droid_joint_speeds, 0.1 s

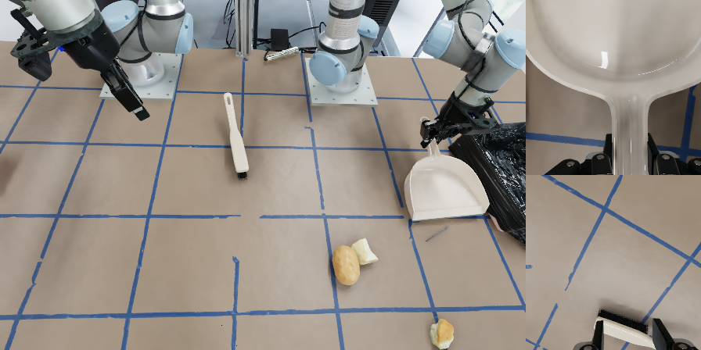R joints 88 -100 105 -98 -77 57, 439 -198 300, 5 22 -97, -86 -48 -16, 45. L joints -39 -83 -136 -48 87 44, 348 567 87, 7 1 -100, 10 -99 0, 30. Camera 818 18 705, -49 6 -87, 2 100 6

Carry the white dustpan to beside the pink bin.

[0.00, 0.00, 0.00, 0.00, 0.00, 0.00, 0.49, 0.00, -0.02, -0.01, 0.03, 0.00, 0.00, 1.00]
